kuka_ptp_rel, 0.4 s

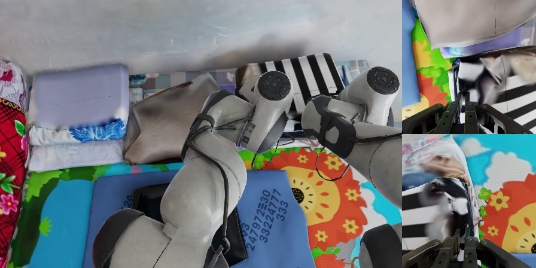R joints 25 31 -28 -109 27 150 76, 701 -320 134, 26 -1 -96, -96 8 -26, 11. L joints -35 52 3 -70 0 143 -119, 718 -145 132, 33 -15 -93, 94 -6 34, 9. Camera 120 83 1106, 51 -2 -86, -5 -100 0

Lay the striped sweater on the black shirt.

R: PTP_REL {A1 1.27, A2 -3.35, A3 -1.57, A4 -0.70, A5 -2.76, A6 -2.38, A7 1.80}
R: GRIP(0.0)
L: PTP_REL {A1 -0.27, A2 -3.02, A3 0.12, A4 -1.12, A5 0.02, A6 -1.96, A7 -0.08}
L: GRIP(0.0)
